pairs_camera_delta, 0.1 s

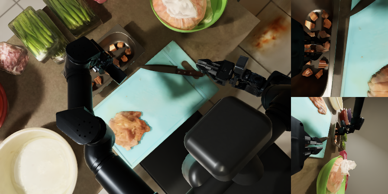R 217 -128 911, -85 -39 35, 47 -86 20, 9. L -181 -129 1021, -3 13 99, -68 73 -11, 26. Camera 1012, 0 -16 -99

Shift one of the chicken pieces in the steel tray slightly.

R: position x=+0 y=+0 z=+0 rotation rx=+0.0 ry=+0.0 rz=-0.1 grip=+1 | L: position x=+2 y=-2 z=+1 grip=-5
